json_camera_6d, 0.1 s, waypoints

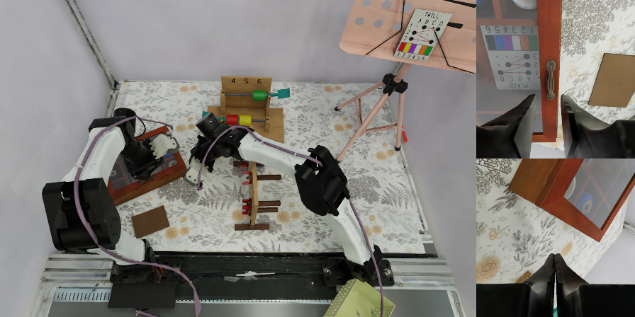R -148 -19 938, -69 30 66, -69 -54 -48, 0. L -289 46 886, 22 38 90, 47 77 -44, 28. Camera 896, 1 -50 -87
{"right": {"position": [-0.148, -0.019, 0.938], "rotation": [-0.220, 0.785, -0.579, -0.690, -0.545, -0.476], "gripper": 0.000}, "left": {"position": [-0.289, 0.046, 0.886], "rotation": [0.856, -0.517, 0.008, 0.467, 0.767, -0.440], "gripper": 0.028}}

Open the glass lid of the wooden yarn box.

{"right": {"position": [-0.149, -0.019, 0.937], "rotation": [-0.219, 0.787, -0.577, -0.689, -0.544, -0.480], "gripper": 0.000}, "left": {"position": [-0.288, 0.048, 0.901], "rotation": [0.861, -0.509, -0.001, 0.455, 0.771, -0.446], "gripper": 0.029}}
